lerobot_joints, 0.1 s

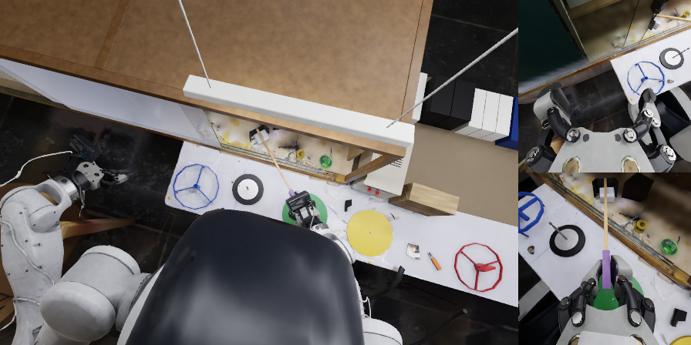R joints -117 -65 76 -123 -82 -16 26, 298 -90 78, 64 56 -53, 66 -75 0, 13. L joints 134 -67 -144 -122 34 -49 -42, 257 447 213, 74 -30 -60, -39 -92 -2, 120. Camera 183 0 1027, 17 4 -98, 25 -97 0
{"right_j1.pos": -116.7, "right_j2.pos": -65.5, "right_j3.pos": 76.5, "right_j4.pos": -123.5, "right_j5.pos": -81.8, "right_j6.pos": -16.4, "right_j7.pos": 26.1, "right_grip.pos": 11, "left_j1.pos": 133.9, "left_j2.pos": -67.2, "left_j3.pos": -144.1, "left_j4.pos": -121.7, "left_j5.pos": 34.3, "left_j6.pos": -49.0, "left_j7.pos": -41.6, "left_grip.pos": 100}

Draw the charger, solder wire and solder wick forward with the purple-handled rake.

{"right_j1.pos": -120.1, "right_j2.pos": -63.2, "right_j3.pos": 78.6, "right_j4.pos": -124.5, "right_j5.pos": -81.0, "right_j6.pos": -17.5, "right_j7.pos": 23.5, "right_grip.pos": 0, "left_j1.pos": 133.9, "left_j2.pos": -67.2, "left_j3.pos": -144.1, "left_j4.pos": -121.7, "left_j5.pos": 34.3, "left_j6.pos": -49.0, "left_j7.pos": -41.6, "left_grip.pos": 100}
